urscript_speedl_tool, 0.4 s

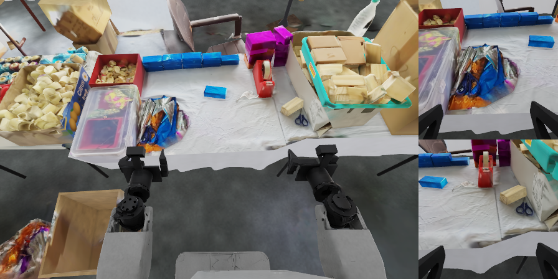R 300 599 292, -3 35 94, 100 0 3, 89. L -199 597 289, -4 34 94, 100 3 3, 89. Base. Head 0 60. Camera 802, -1 87 49, 100 1 0

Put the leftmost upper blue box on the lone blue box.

speedl(in_tool([0.000, 0.000, 0.000, 0.00, 0.00, 0.00]), a=5) # right
rq_move(3) # right
speedl(in_tool([0.000, 0.000, 0.000, 0.00, 0.00, 0.00]), a=5) # left
rq_move(2) # left
set_base([0.050, 0.000, 0.004])
set_head([0.00, 0.00])
